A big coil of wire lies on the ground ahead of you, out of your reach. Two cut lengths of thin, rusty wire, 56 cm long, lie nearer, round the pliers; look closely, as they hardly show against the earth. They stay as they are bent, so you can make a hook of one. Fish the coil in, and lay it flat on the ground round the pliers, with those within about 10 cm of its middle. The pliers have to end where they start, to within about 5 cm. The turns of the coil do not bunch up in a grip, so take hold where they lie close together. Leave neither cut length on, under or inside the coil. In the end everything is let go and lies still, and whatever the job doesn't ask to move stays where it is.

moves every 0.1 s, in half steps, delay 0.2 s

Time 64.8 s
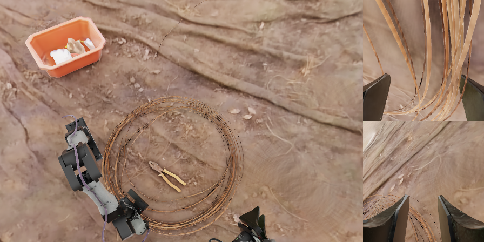C569 R570781275572503569556557439036 L444844288526596514435528429085

L499506486495504501500
L499484486493504503500
L498460485495506504500
L500422484493506503500
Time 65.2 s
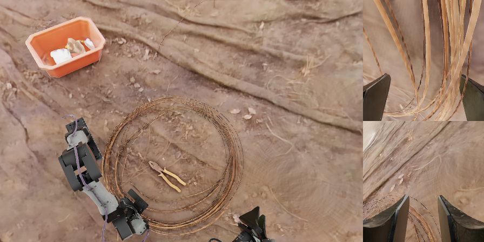C569 R570781275572503569556557439036 L444844289526596514436528429086

L508388472489506498500
L514362462484506495500
L517354457484506495500
L515356460486506496500
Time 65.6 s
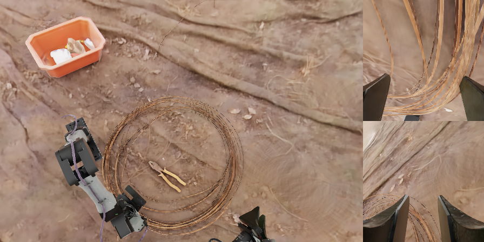C569 R570781275572503569556557439036 L441835292522596519435529430086

L513360468488506497500
L509398473489506498500
L508436475489506498500
L508466475489506498500
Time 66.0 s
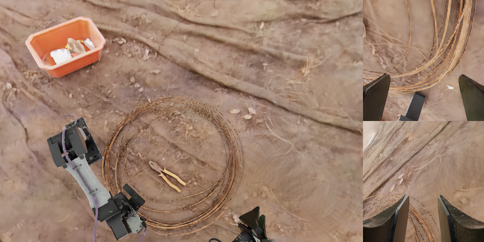C569 R570781275572503569556557439036 L443818290524596517435528429086

L510476471488506497500
L515478464484506495500
L515478460483506494500
L516480463483506494500
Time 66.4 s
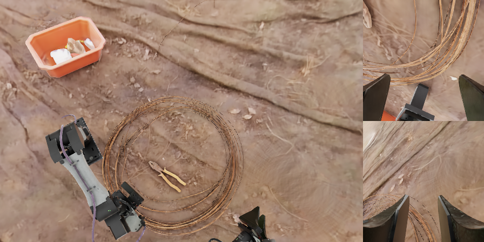C569 R570781275572503569556557439036 L442812291522596519435529430086

L514482466484506495500
L511488474489504495500
L510496480492504498500
L506502487
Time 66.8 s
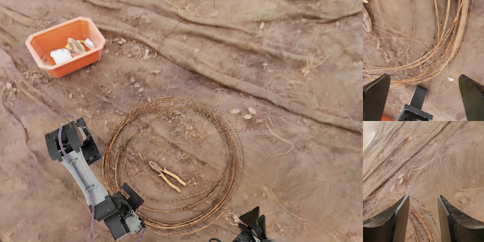C569 R570781275572503569556557439036 L443810288523596515434526429086

L503504495
L502504497
hold
hold
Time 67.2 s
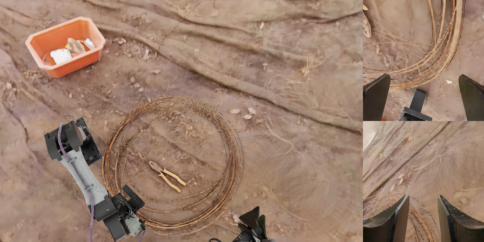C569 R570781275572503569556557439036 L443809286524596512433525430086

L499504502
L499504502
L498504503
L498502503
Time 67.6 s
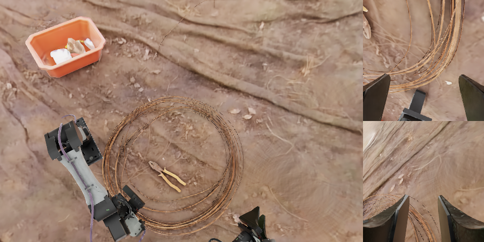C569 R570781275572503569556557439036 L444809286524596511433525430086

L498504503
L498502503
L498502503
L499502502
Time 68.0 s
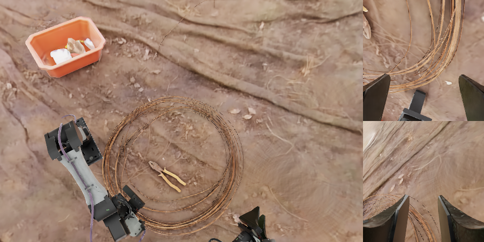C569 R570781275572503569556557439036 L444809286524596511433525430086

L498502503
L498502503
L498502503
L498502503
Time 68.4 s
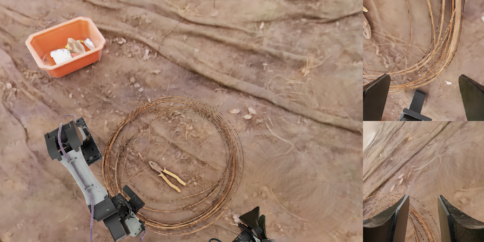C569 R570781275572503569556557439036 L444809286524596511433525430086

L501502503
L500502504
L499502502
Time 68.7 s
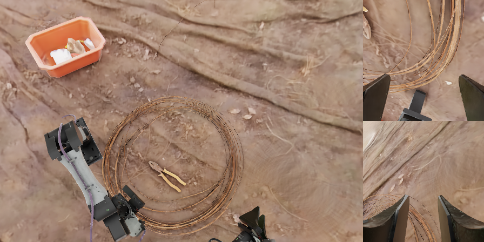C569 R570781275572503569556557439036 L444809286524596511433525430086

hold
L500502504
L501502503
done
